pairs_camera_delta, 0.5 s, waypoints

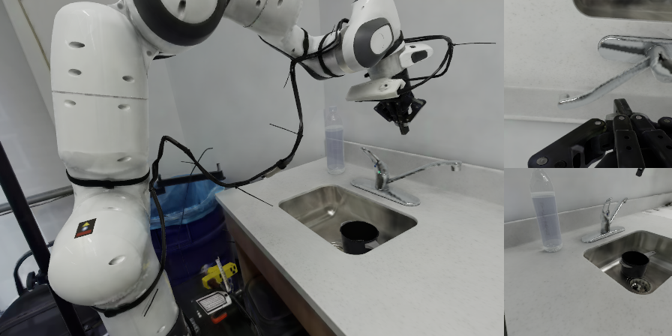R 412 -104 686, 47 77 42, -48 -18 86, 0. Camera 440, -16 -93 -33

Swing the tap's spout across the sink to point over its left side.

position x=+159 y=+18 z=+43 rotation rx=+3.7 ry=+0.4 rz=-2.5 grip=+1
